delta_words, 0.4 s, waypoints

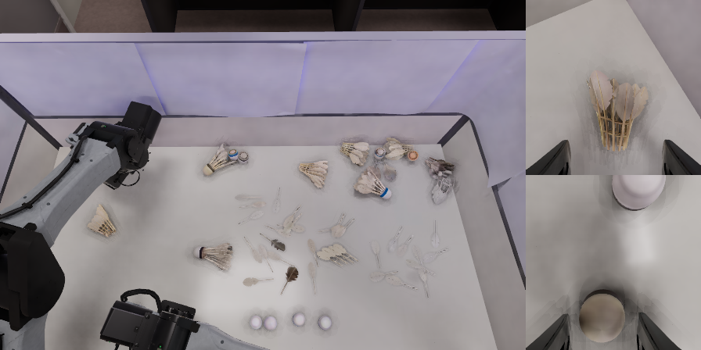R -186 746 4, -27 96 5, 25 2 97, 42. L -356 700 355, -61 75 27, 42 1 91, 56. Camera 763, 0 90 43, 100 0 0

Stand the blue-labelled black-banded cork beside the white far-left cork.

R right 24 up 64 near 2 tipaway 0 L left 11 down 37 away 8 tipnear 1 cw 1 close 1
